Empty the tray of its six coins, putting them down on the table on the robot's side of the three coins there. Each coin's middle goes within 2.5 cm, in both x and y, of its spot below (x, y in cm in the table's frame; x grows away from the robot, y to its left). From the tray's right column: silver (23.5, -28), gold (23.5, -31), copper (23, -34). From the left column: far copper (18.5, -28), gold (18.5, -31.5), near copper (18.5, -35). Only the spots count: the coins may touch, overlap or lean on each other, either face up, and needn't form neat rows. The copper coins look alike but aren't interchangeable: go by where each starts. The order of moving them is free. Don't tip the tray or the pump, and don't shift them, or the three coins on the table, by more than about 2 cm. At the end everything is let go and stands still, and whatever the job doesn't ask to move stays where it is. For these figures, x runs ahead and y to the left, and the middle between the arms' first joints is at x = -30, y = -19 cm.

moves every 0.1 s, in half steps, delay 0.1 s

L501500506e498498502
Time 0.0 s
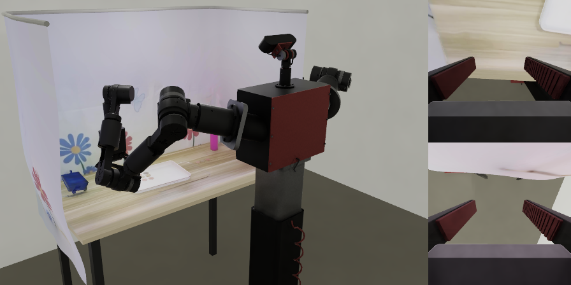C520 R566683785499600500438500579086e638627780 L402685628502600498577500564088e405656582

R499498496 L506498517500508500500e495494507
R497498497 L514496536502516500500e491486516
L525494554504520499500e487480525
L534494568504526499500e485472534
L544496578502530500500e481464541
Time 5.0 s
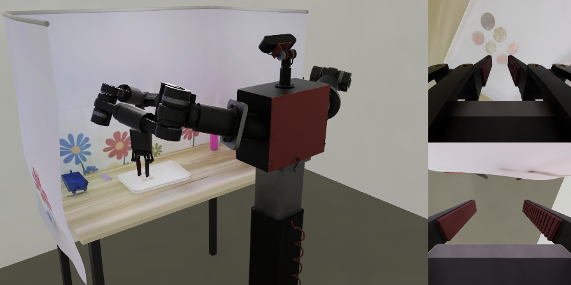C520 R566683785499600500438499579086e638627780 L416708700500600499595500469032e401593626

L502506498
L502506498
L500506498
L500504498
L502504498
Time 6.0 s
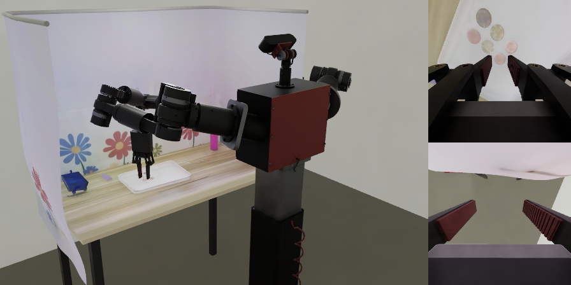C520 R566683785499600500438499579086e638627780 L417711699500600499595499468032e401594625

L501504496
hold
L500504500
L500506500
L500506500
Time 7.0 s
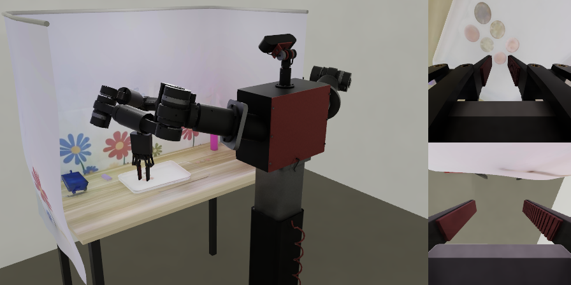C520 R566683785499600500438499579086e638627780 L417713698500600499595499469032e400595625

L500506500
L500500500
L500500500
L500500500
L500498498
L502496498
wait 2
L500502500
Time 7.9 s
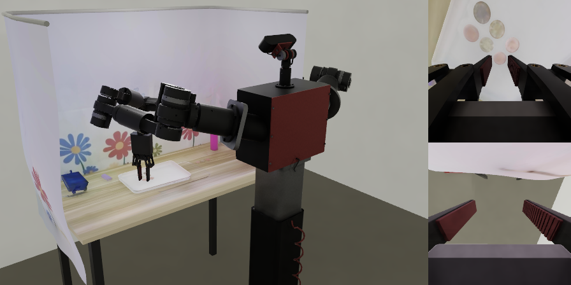C520 R566683785499600500438499579086e638627780 L417713698500600499595500468032e401595625

L498504500
L498502500500500500495
L500500502500500502495
L500502500500500502495
L500502500500500500494
L500500500500500500494
L500500500500500500494
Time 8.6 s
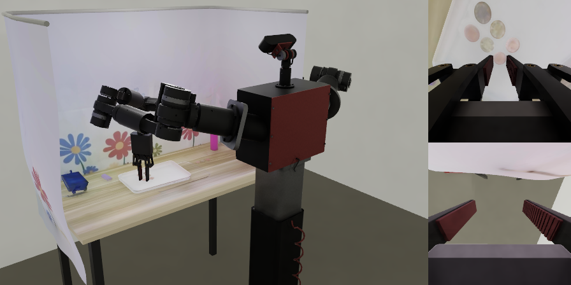C520 R566683785499600500438499579086e638627780 L417713698500600500595500468026e400595625

L500502500500500500494
L500502500500500500495
L500492500500500500495
L502482502500500500507
L517468511502500500500
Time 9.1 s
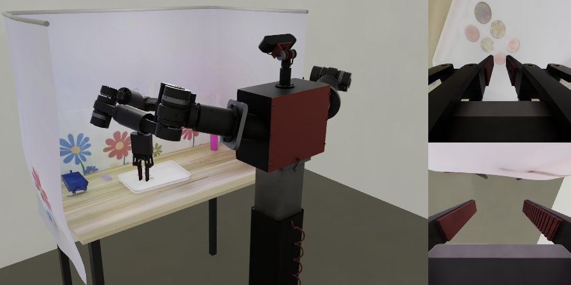C520 R566683785499600500438499579086e638627780 L417713698500600500595500468025e401595625

L532458515504500499500
L554454531508500498500
L570460539509500496500
L580468545511500495500
L586476546512502497500
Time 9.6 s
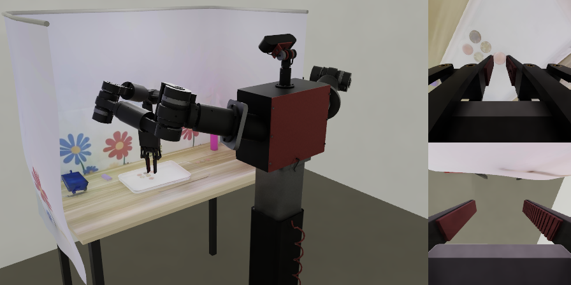C520 R566683785499600500438499579086e638627780 L428704704502600504595500470025e403591627

L588482546512502497500
L588486546511502495500
L586492546511502495500
L586494546512500497500
L588496546512500497500
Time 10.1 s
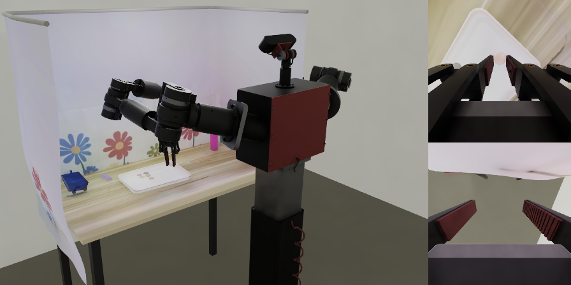C520 R566683785499600500438499579086e638627780 L450701716505599514596499471025e410590634

L590498545510502498500
L590502545509502496500
L588504546511502495500
L586506546512500497500
L588508546512500497500
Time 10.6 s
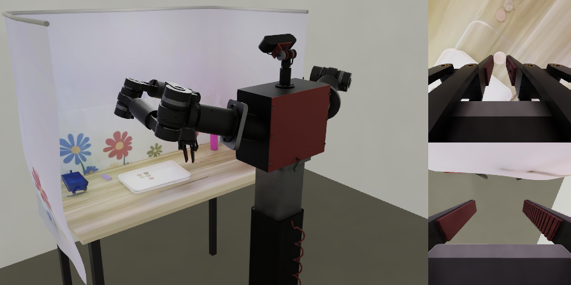C520 R566683785499600500438499579086e638627780 L472701727508597524596499471025e421592642

L590512545512502497500
L588514544510502498500
L583518541510500498500
L581520541509500496500
L569524534508502498500
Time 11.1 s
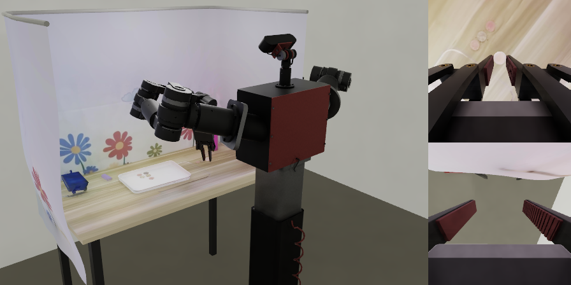C520 R566683785499600500438499579086e638627780 L492704738510594532596499472025e434595649

L558526528508500498500
L544528521
L532528515504502499500
L518522506
L506516501
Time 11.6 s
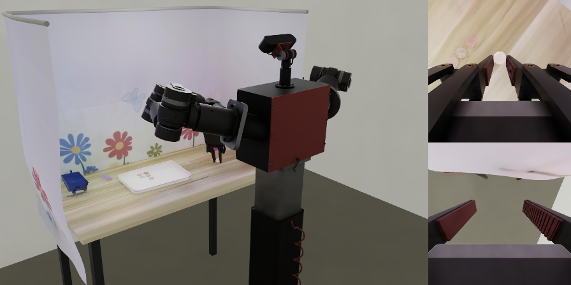C520 R566683785499600500438499579086e638627780 L506710745512592538596499471025e446600652

L502508502500500500514
L500502502500500500507
L500500500500500500505
hold
hold
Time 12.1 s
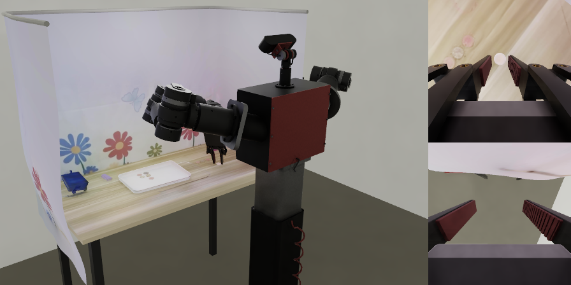C520 R566683785499600500438499579086e638627780 L506712746512591539596500471033e446601652

hold
L495488497
L489476496
L460464485494498501500
L430456473490498502500
L399458459488496503500
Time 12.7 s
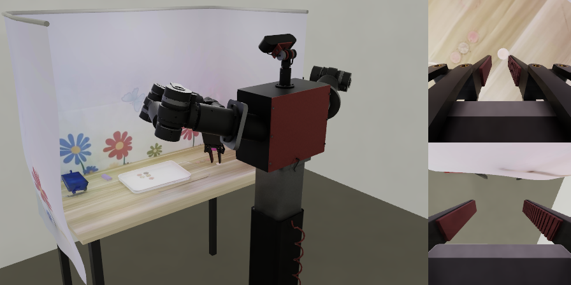C520 R566683785499600500438499579086e638627780 L501708742512593536596499472033e441598651

L376462450486496503500
L365468447484496504500
L363474447484494504500
L362482445484494504500
L362488443484494504500
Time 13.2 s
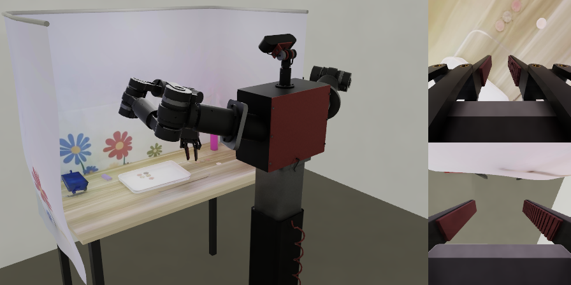C520 R566683785499600500438499579086e638627780 L470700729507597523596499474033e422591643

L362494443482494504500
L362498443483494506500
L364506445484494504500
L364514443484496504500
L377526448484494504500
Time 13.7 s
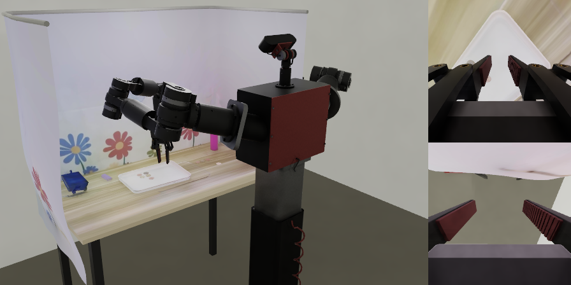C520 R566683785499600500438499579086e638627780 L435699716503600509597500475033e409590634

L393534454486494503500
L423542466490496502500
L447546475494496501500
L474538485
L490528494
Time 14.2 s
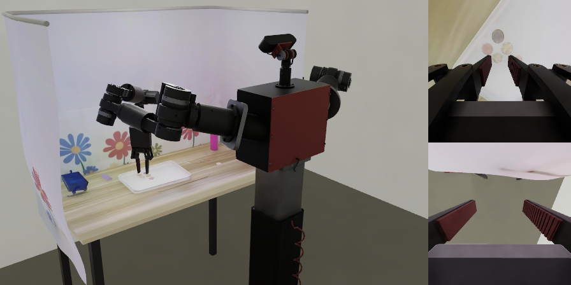C520 R566683785499600500438499579086e638627780 L415707707500600500598500478033e405594630

L498514498
L498504500
hold
hold
hold
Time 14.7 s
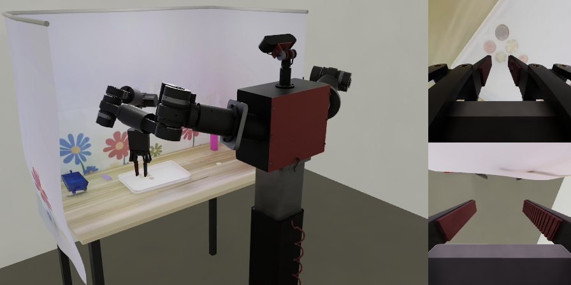C520 R566683785499600500438499579086e638627780 L413711706500600500598500479033e405596630

hold
L502506498
L503512497
L502514500
L500512500
L500508500
L500504500
L500502500498500502495
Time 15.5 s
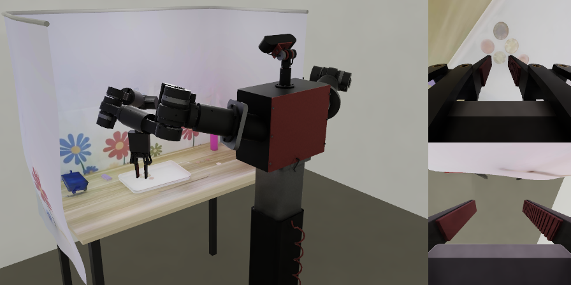C520 R566683785499600500438499579086e638627780 L414713706501600500598500479033e405597630

L500502500498500502495
L502502500500502500494
L500502500500500500494
L500502500500500500495
L500500498500500500494
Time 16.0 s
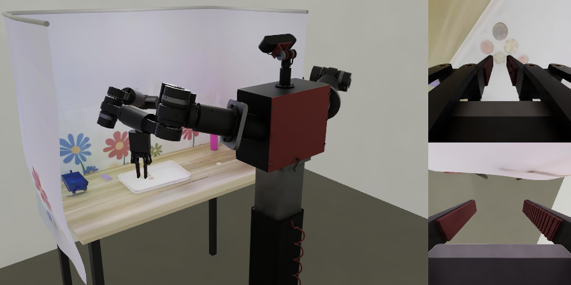C520 R566683785499600500438499579086e638627780 L414713706500600500598500478027e406597631

L498500500500500500494
L498498500500500500495
L502488500500500500495
L504478501500500500507
L525462511504500499500
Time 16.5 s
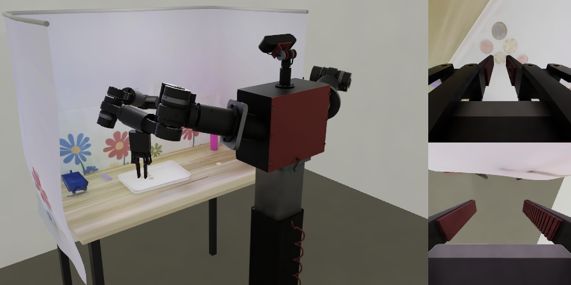C520 R566683785499600500438499579086e638627780 L414713705500600499598500478025e406597631

L546448520
L577450532508504498500
L600458541512504497500
L613470544511506495500
L615478546512506497500
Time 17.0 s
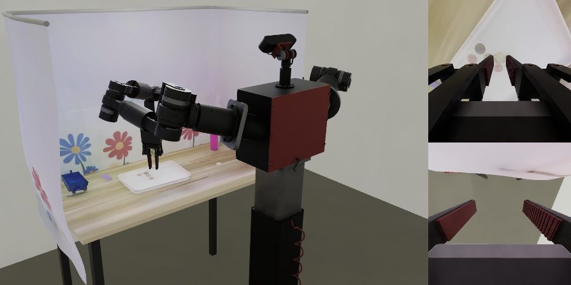C520 R566683785499600500438499579086e638627780 L430703711501600505598500478025e408592633

L617488547512504497500
L617494547512506497500
L617498545512506497500
L619502545512504497500
L617508545512504497500
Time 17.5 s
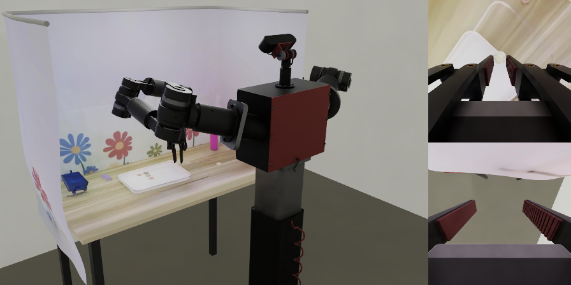C520 R566683785499600500438499579086e638627780 L460700723504599515597499476025e419591641

L616512543512506497500
L612518542512506497500
L610522541510504498500
L594526534508504498500
L580530529508504498500
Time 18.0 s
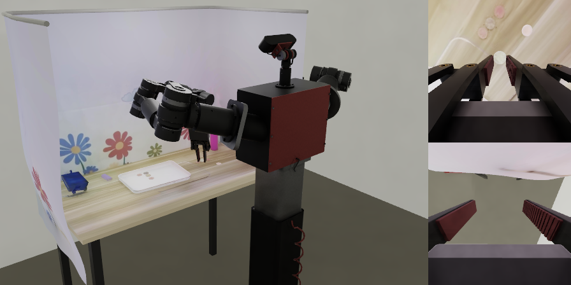C520 R566683785499600500438499579086e638627780 L488704734508597525596499473025e435594649

L558532522505502497500
L540532515
L522528507502500500500
L511520502
L504510499500500500514
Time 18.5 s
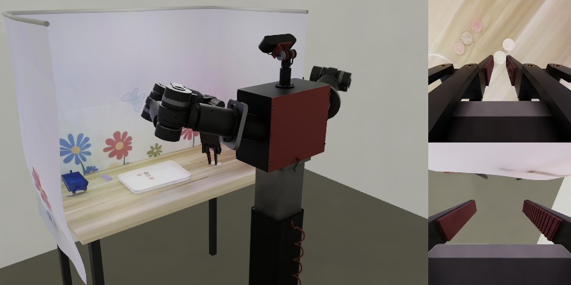C520 R566683785499600500438499579086e638627780 L499710740509595529596499471025e445599652

L502504500500500500508
L500502500500500500505
hold
hold
hold
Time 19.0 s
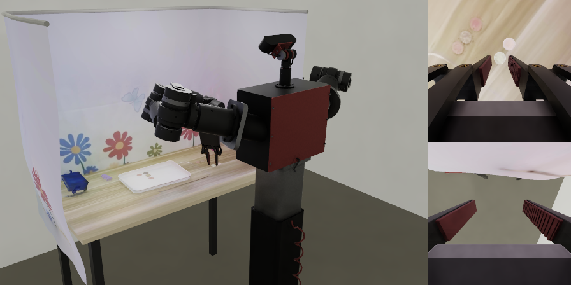C520 R566683785499600500438499579086e638627780 L499711740509595529596500472033e445599652

L496488499
L491478498
L462466488496498501500
L434456480494494501500
L401456469490492502500
L382462461488492503500
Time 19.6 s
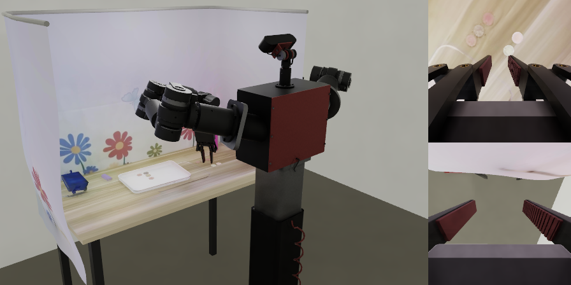C520 R566683785499600500438499579086e638627780 L490706736508596526596499474033e438595650

L370470460488488503500
L368474460488488503500
L368482458488490501500
L368488458488490501500
L366492461488488503500
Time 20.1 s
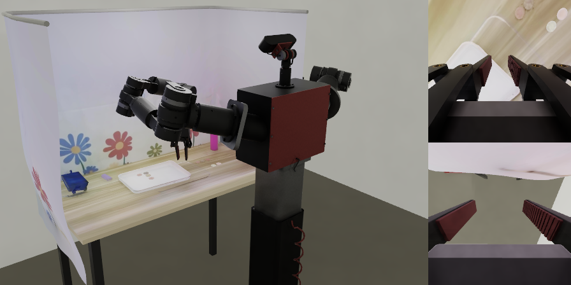C520 R566683785499600500438499579086e638627780 L461698727504598517598499480033e421590642

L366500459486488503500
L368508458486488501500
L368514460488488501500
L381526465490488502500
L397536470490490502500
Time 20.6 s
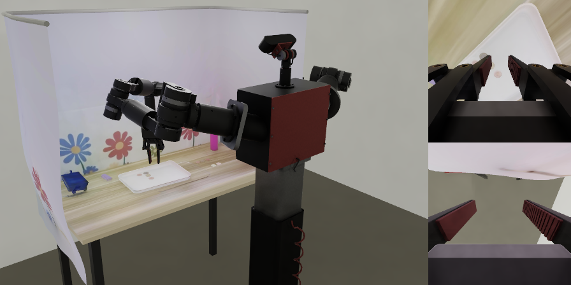C520 R566683785499600500438499579086e638627780 L425700716501600505599499490033e411591635

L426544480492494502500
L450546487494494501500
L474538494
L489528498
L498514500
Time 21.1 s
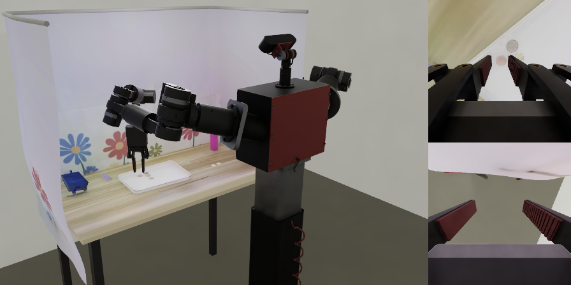C520 R566683785499600500438499579086e638627780 L410708712500600500600500494033e410597635

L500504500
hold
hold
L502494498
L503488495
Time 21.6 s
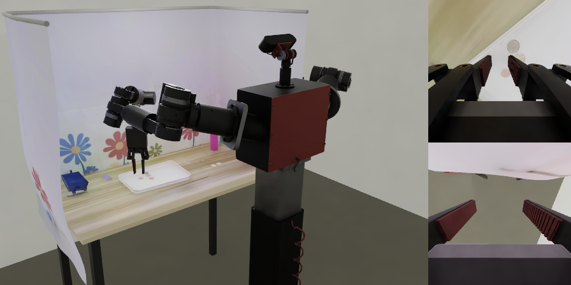C520 R566683785499600500438499579086e638627780 L409710712500600500600500494033e411598635

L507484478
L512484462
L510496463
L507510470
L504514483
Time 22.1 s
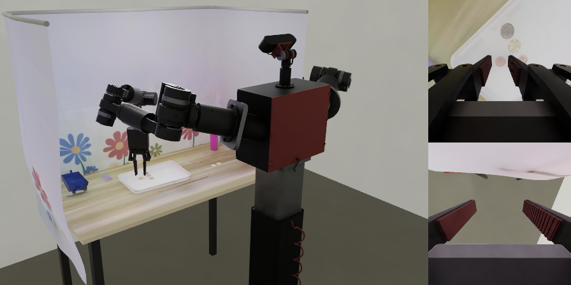C520 R566683785499600500438499579086e638627780 L412709705500600499600500494033e405595630

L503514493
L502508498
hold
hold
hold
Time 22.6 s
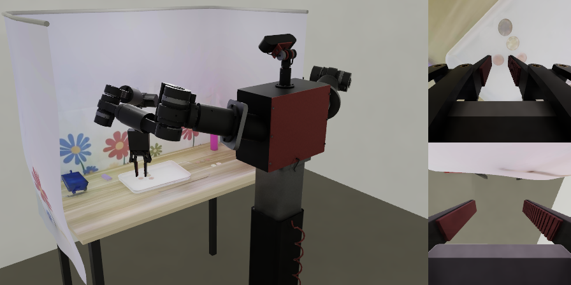C520 R566683785499600500438499579086e638627780 L413710704500600500600500494033e403595628

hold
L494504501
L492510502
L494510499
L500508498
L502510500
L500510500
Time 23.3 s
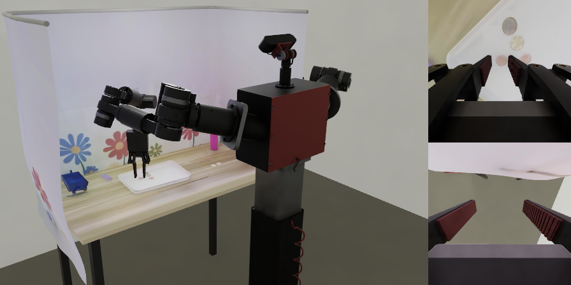C520 R566683785499600500438499579086e638627780 L412712704500600500600500494033e403596628

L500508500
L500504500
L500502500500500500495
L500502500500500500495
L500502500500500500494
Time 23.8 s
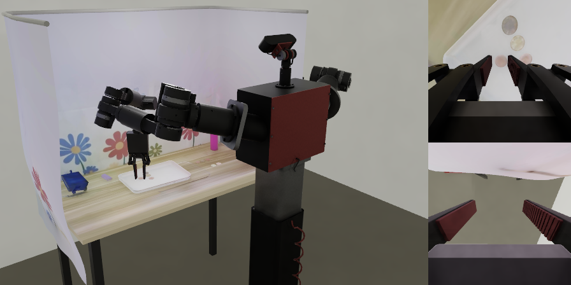C520 R566683785499600500438499579086e638627780 L412713704500600500600500495030e404597629

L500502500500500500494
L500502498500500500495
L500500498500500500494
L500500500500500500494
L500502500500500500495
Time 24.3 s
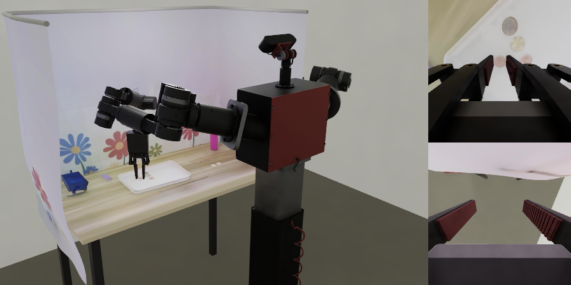C520 R566683785499600500438499579086e638627780 L412713704500600500600500495025e404597629

L500502498500500500495
L502490500500500500507
L504478501
L529458512502502500500
L552446521504504499500
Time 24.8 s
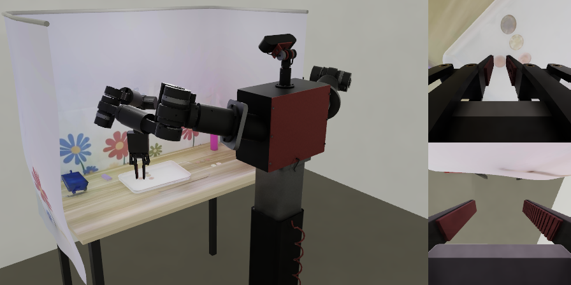C520 R566683785499600500438499579086e638627780 L413712704500600500600500494025e404596629

L584448536506508499500
L609458545508510498500
L624472550510512498500
L626482549510512498500
L628492549508512498500
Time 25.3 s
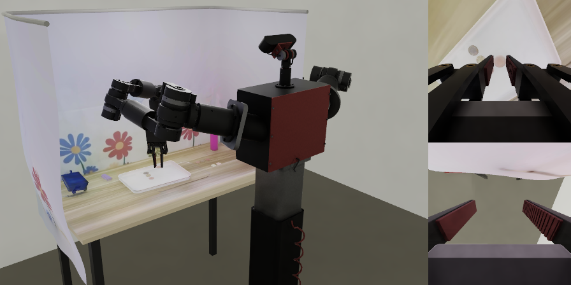C520 R566683785499600500438499579086e638627780 L436702713501600505599499488025e411591635

L628498551508512500500
L628506551510512500500
L630510549510512498500
L623518546508512498500
L619522545508512498500
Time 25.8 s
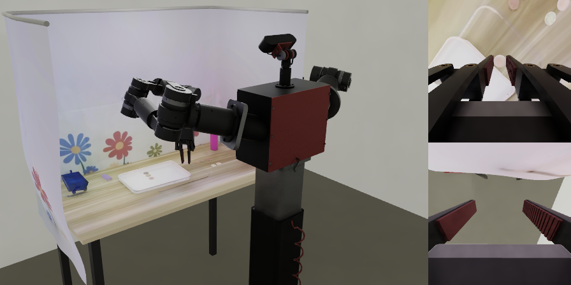C520 R566683785499600500438499579086e638627780 L469703726504599513598499479025e427592646

L603528538508508498500
L589530531506508499500
L565534522504506499500
L549536516
L524530507502502500500
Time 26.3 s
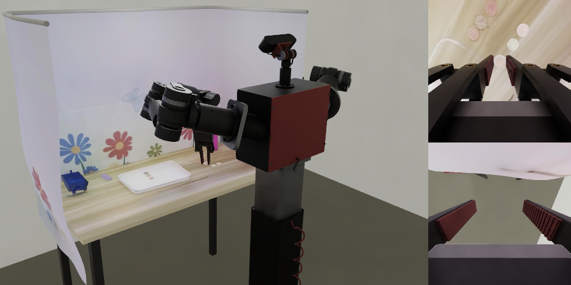C520 R566683785499600500438499579086e638627780 L490708735506598519596499473025e444597652

L511522504
L506512499500502500514
L502504500500500500507
L500500500500500500505
hold
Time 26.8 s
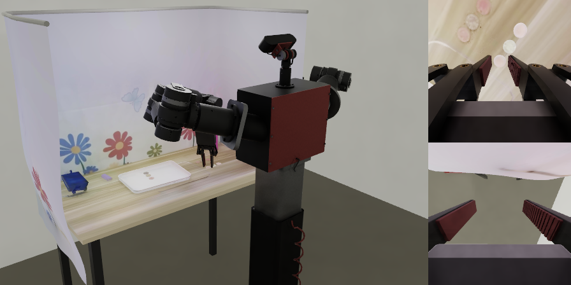C520 R566683785499600500438499579086e638627780 L493712736506598520596499472033e447600652

hold
hold
L496490499
L491478498498498500500
L465464490496492501500
L437452485496486501500
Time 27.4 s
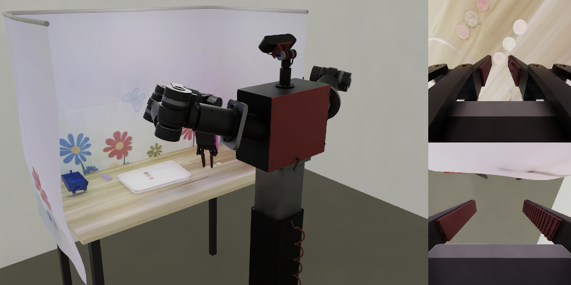C520 R566683785499600500438499579086e638627780 L492711734506598518596499473033e445599652

L401452477494478499500
L381458472492474500500
L368468468490472500500
L367474466490470500500
L365484467490470500500
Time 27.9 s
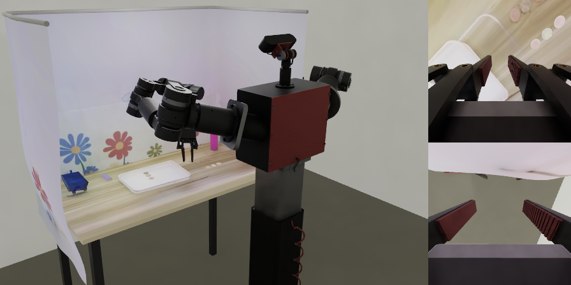C520 R566683785499600500438499579086e638627780 L468702729503599513600498491033e431592647

L363492467490470500500
L363504467490470500500
L365512467490470500500
L381526472490474500500
L395536479492478500500
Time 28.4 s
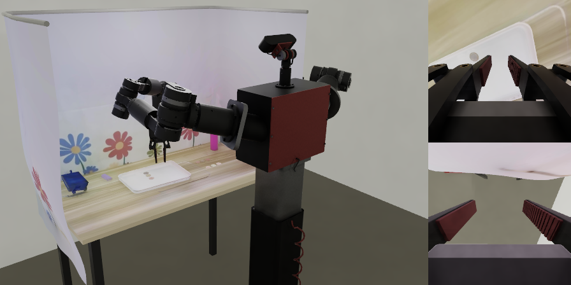C520 R566683785499600500438499579086e638627780 L431700721500600504598499520033e418592641

L427544486494484499500
L451548493496488499500
L477538497498494500500
L489528498
L498514500
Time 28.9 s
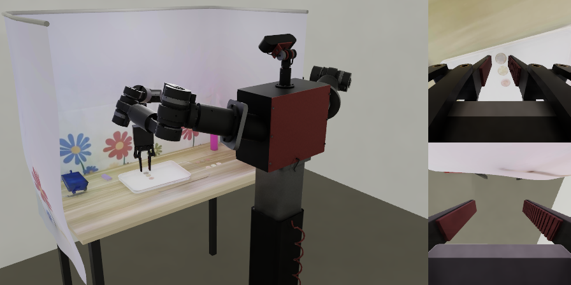C520 R566683785499600500438499579086e638627780 L416710718500600500595500530033e418599641

L500506500
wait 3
L502504500
L502508502
L500510502
L502510500
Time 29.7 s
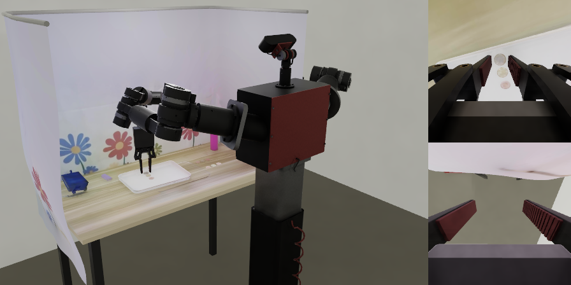C520 R566683785499600500438499579086e638627780 L417712718500600500595500530033e419601641

L502508500
L500504500
L500502500500500500495
L500502500500500500495
L500500500500500500494
